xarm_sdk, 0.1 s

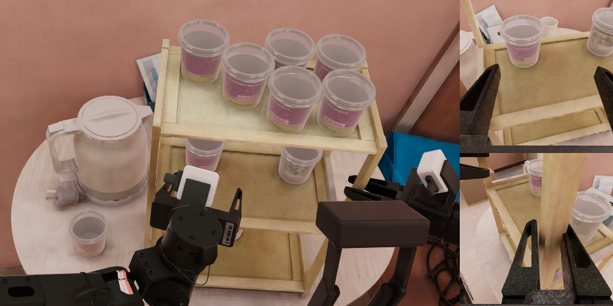R 215 -117 325, 58 80 -13, 81 -59 0, 21. L 232 96 310, 91 -36 -21, -36 -93 1, 86. Camera -250 218 954, 64 -19 -75, -14 -98 13
right.set_servo_cartesian([214.8, -116.5, 324.9, 178.4, -82.5, 55.4])
right.set_gripper_position(180)
left.set_servo_cartesian([232.1, 96.1, 309.6, 176.5, -78.0, -18.0])
left.set_gripper_position(736)

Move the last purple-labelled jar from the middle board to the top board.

right.set_servo_cartesian([214.9, -116.7, 325.0, 177.6, -82.5, 56.3])
right.set_gripper_position(104)
left.set_servo_cartesian([250.3, 90.9, 284.4, 180.4, -77.1, -16.5])
left.set_gripper_position(748)
